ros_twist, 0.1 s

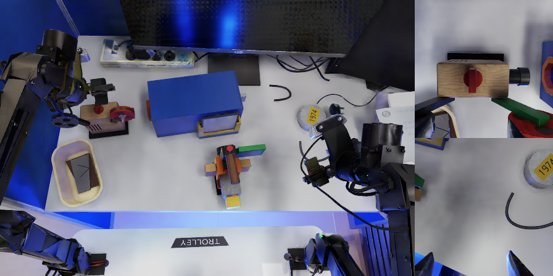R 213 -280 200, 46 20 -86, 41 -91 0, 59. L 370 266 193, 30 1 -96, 13 -99 3, 59. Camera 7 -2 856, 37 -3 -93, -2 -100 3

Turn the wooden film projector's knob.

right_twist: {linear: {x: 0.003, y: -0.004, z: -0.002}, angular: {x: 0.00, y: 0.00, z: 0.00}}
right_gripper: {position: 0.060}
left_twist: {linear: {x: -0.007, y: -0.005, z: 0.025}, angular: {x: -0.01, y: -0.09, z: 0.01}}
left_gripper: {position: 0.060}
